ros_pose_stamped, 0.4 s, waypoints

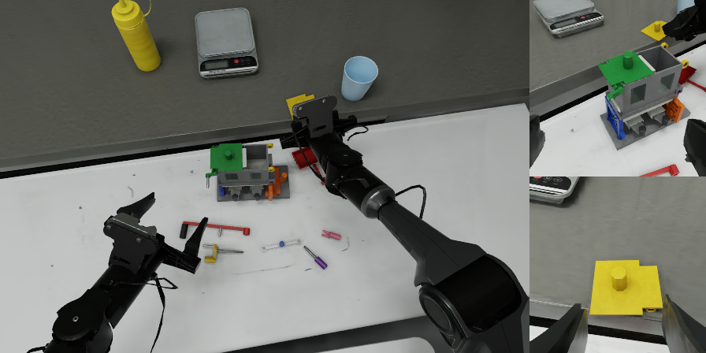R 556 -154 142, 85 5 -53, 13 -99 11, 50. L 346 127 231, 77 -47 -43, -54 -84 -7, 93. Camera 161 1 794, 38 -5 -92, -14 -99 0
right_pose: {position: {x: 0.5557, y: -0.1541, z: 0.1416}, orientation: {x: 0.871, y: 0.083, z: 0.484, w: 0.020}}
right_gripper: {position: 0.0496}
left_pose: {position: {x: 0.3460, y: 0.1272, z: 0.2308}, orientation: {x: 0.805, y: -0.256, z: 0.520, w: 0.124}}
left_gripper: {position: 0.0935}

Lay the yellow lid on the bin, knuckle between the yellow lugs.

right_pose: {position: {x: 0.5662, y: -0.1516, z: 0.1596}, orientation: {x: 0.860, y: 0.079, z: 0.503, w: 0.036}}
right_gripper: {position: 0.0483}
left_pose: {position: {x: 0.3271, y: 0.1218, z: 0.2348}, orientation: {x: 0.787, y: -0.266, z: 0.527, w: 0.180}}
left_gripper: {position: 0.0986}
